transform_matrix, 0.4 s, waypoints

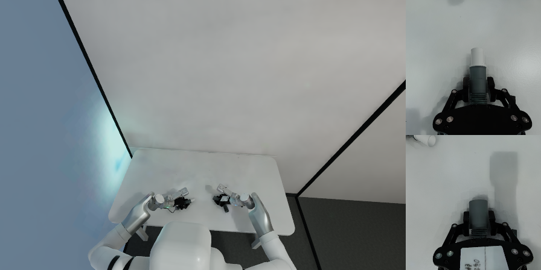R 454 -131 21, 29 64 -71, 91 -41 0, 27. L 414 78 21, 36 -61 -71, -86 -51 0, 27. Camera -50 -40 1170, 69 4 -72, 8 -100 3
right matrix: 0.294 0.911 0.290 0.454 0.645 -0.413 0.642 -0.131 0.705 -0.002 -0.709 0.021; gripper: 0.027
left matrix: 0.363 -0.858 0.363 0.414 -0.607 -0.513 -0.606 0.078 0.707 -0.001 -0.707 0.021; gripper: 0.027

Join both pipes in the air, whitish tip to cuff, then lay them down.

right matrix: -0.015 1.000 -0.018 0.443 0.706 0.024 0.708 -0.089 0.708 -0.002 -0.706 0.091; gripper: 0.000
left matrix: 0.106 -0.988 0.109 0.427 -0.698 -0.152 -0.700 0.035 0.708 -0.002 -0.706 0.093; gripper: 0.000
